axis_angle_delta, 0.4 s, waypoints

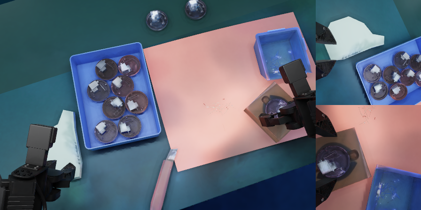R 403 -302 50, 26 12 -96, 41 -91 0, 80. L 236 246 141, 33 -4 -94, -16 -99 -1, 32. Camera 148 18 1046, 26 0 -97, 1 -100 0

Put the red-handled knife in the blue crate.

right position: -1.8 -0.8 4.8; rotation: 0.35 -0.93 -0.09 11.2; gripper: 8.0
left position: -1.6 -12.2 -0.9; rotation: 0.02 0.87 -0.49 6.7; gripper: 5.4
